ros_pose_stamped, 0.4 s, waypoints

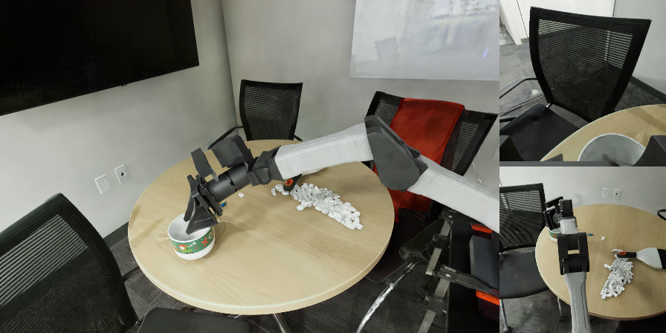R 639 281 134, 56 75 -34, 80 -60 0, 45. Camera 214 567 548, 53 -69 -49, -82 -56 -10
pose: {position: {x: 0.6392, y: 0.2805, z: 0.1341}, orientation: {x: -0.730, y: -0.367, z: -0.516, w: 0.257}}
gripper: {position: 0.0454}

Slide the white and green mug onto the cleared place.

pose: {position: {x: 0.6386, y: 0.2832, z: 0.1267}, orientation: {x: -0.731, y: -0.372, z: -0.511, w: 0.257}}
gripper: {position: 0.0461}
